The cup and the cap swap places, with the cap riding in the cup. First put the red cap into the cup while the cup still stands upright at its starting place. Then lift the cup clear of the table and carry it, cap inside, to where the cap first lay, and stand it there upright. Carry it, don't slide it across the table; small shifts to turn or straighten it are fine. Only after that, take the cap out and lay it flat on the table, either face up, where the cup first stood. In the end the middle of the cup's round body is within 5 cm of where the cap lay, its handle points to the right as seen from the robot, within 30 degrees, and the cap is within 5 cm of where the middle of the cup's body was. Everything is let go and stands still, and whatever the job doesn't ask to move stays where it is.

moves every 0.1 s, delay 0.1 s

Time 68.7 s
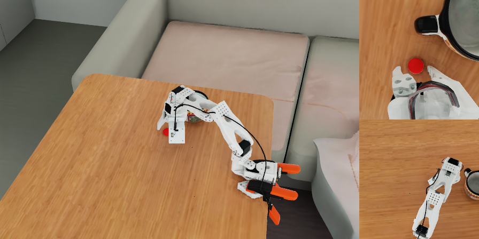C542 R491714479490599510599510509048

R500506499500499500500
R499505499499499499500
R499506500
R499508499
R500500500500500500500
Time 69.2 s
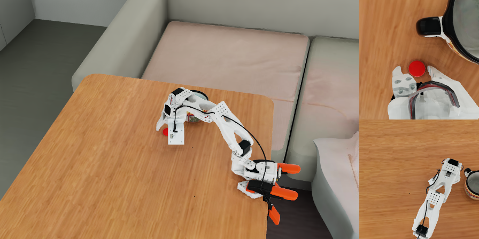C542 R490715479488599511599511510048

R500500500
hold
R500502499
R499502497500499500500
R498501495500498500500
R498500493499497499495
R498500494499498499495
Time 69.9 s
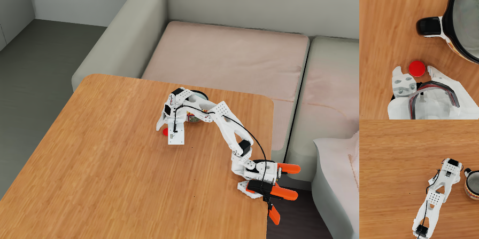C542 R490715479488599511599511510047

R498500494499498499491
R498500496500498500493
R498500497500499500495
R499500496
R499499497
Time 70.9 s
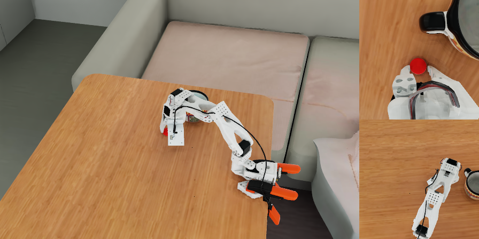C542 R490715478489599510599510512029

R500500500500500500492
R500500500500500500492
R500500500500500500492
R500489501
R501477501
R505466508505498504490
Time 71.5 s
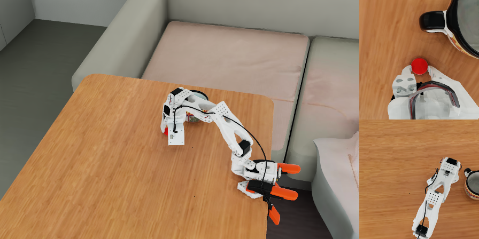C542 R490711477489599510599510512029

R511464513508496505490
R519460521511495506490
R527463527512494504490
R529477527510494501490
R524488523509495500490
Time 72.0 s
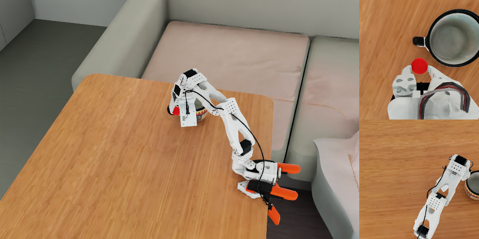C542 R498698485483596521596511526029

R519492519508496500490
R516493516507498500490
R510495510504499500490
R507498509503499500490
R507502509503499499490
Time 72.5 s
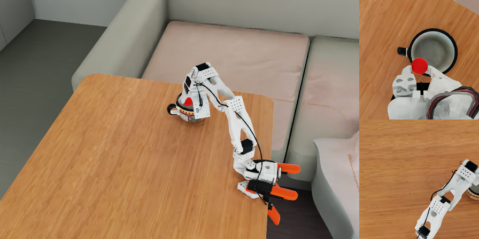C542 R505696492483594528594507533029

R507503509503499499490
R506503508
R507504507501500499490
R507505507502499499490
R506504507
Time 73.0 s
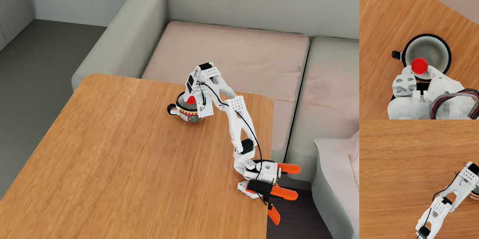C542 R508697495483593531593505536029

R505502505
R503499504
R503500502
R503499503
R502499503
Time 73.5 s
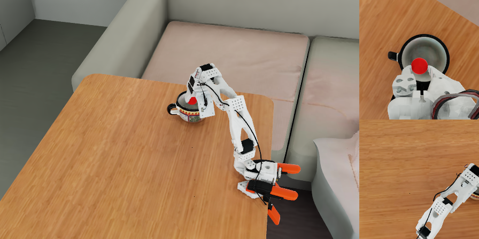C542 R508698496484594531593504536029

R502498503
hold
hold
hold
hold
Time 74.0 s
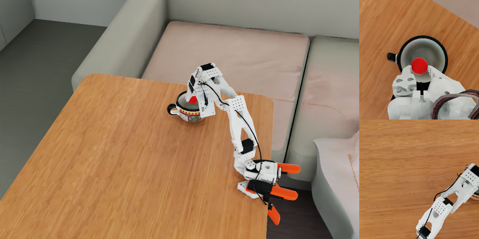C542 R509698497483593532593504536029

hold
hold
hold
R500509500499499499490
R500517501498499499490
R499521501497500498490
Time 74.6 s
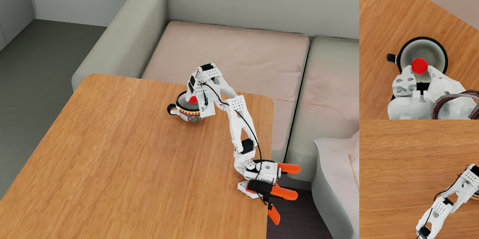C542 R509700497483593532593504536029

R499520501497500498490
R499516501
R500509500498500499490
R500509500
R499510501
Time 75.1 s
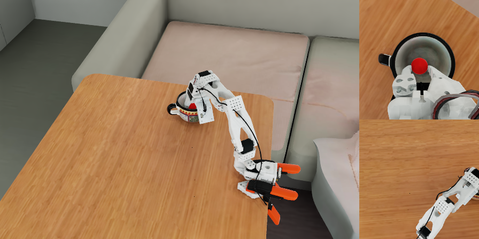C542 R508707498485595529593503536029

R499508501
R499507501
R499507501
R499508500
R500507500
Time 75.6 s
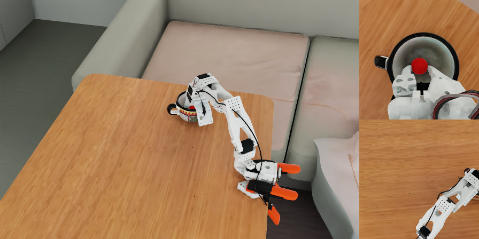C542 R508710499485594529593503536029

R500504499499500499514
R500502499499500499509
R500502499499500499505
hold
hold
